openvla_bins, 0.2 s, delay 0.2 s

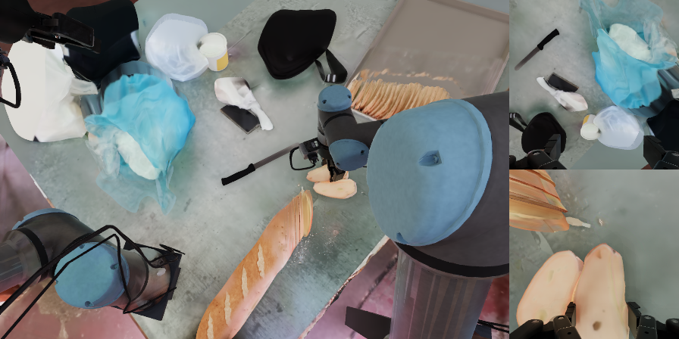R 236 6 915, 17 55 82, -26 -78 57, 58. L -315 -220 514, 19 -8 98, -97 -14 18, 88. Camera 892, -11 -38 -92

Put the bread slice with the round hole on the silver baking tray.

133 112 104 128 128 128 168 128 128 128 128 128 128 255
